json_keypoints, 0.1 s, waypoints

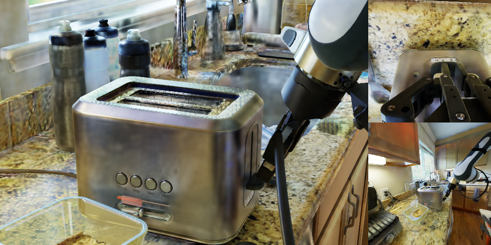R 449 -86 102, 40 7 -91, -13 99 2, 16. Camera 153 630 444, 49 -80 -33, -85 -52 0
{"arm": {"points": [400.7, -94.1, 211.4, 450.9, -103.7, 101.4, 446.3, -68.1, 102.0]}}

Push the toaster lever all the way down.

{"arm": {"points": [397.3, -97.7, 232.3, 448.8, -110.0, 122.7, 442.3, -70.1, 122.6]}}
